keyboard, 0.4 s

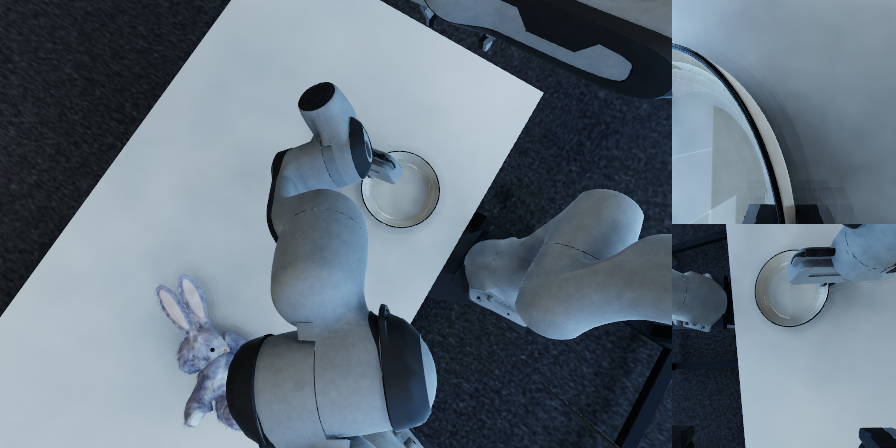R 192 555 382, 23 96 -17, -75 28 60, 78. L 79 885 249, 38 90 -22, -77 44 46, 7. Camera 918, 1 99 14, 100 -1 0

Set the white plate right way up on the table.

L> d1 f5 x7
